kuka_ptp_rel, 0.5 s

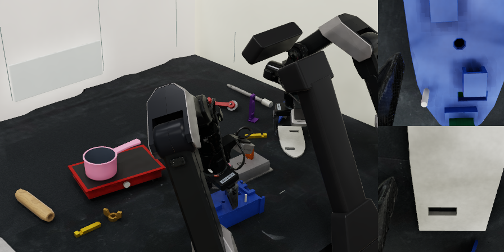R joints 4 96 -80 47 -2 -131, 339 -311 32, 0 -1 -100, 72 69 0, 93. L joints -48 91 -71 42 9 53, 231 100 70, -4 -26 -96, -99 13 0, 91. Camera -491 881 843, 64 -60 -49, -68 -73 0

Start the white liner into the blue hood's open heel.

R: PTP_REL {A1 -0.21, A2 1.14, A3 2.70, A4 -3.95, A5 0.09, A6 -0.18}
R: GRIP(93.8)
L: GRIP(91.5)
